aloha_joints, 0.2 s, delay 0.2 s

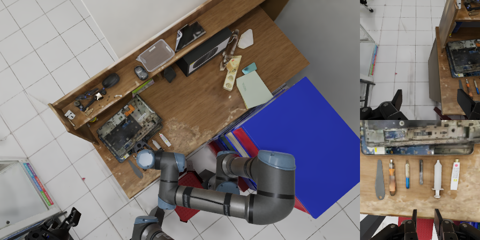R joints -42 -81 -123 -66 90 43, 360 -73 167, 0 0 -100, 8 -100 0, 32. L joints -45 -53 -111 -86 69 41, 374 319 420, 48 -3 -88, -1 -100 3, 87. Camera 291 -187 1345, 13 -10 -99, -60 -80 0
[-0.787, -0.927, -1.939, -1.501, 1.207, 0.714, 1.00, -0.734, -1.407, -2.153, -1.157, 1.569, 0.747, 0.37]

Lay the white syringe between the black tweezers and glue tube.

[-0.787, -0.927, -1.939, -1.501, 1.207, 0.714, 1.00, -0.720, -1.388, -2.145, -1.184, 1.570, 0.759, 0.36]
